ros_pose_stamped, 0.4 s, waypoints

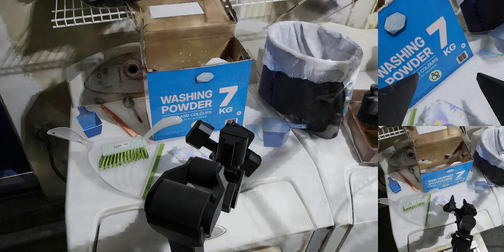R 349 -160 110, 95 -23 -22, -31 -79 -53, 79. Camera -249 49 681, 74 -15 -65, -20 -98 0
pose: {position: {x: 0.3487, y: -0.1596, z: 0.1096}, orientation: {x: -0.719, y: 0.308, z: -0.614, w: 0.107}}
gripper: {position: 0.0794}

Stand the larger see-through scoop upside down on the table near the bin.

pose: {position: {x: 0.3234, y: -0.2630, z: 0.0898}, orientation: {x: -0.758, y: 0.237, z: -0.594, w: -0.128}}
gripper: {position: 0.0860}
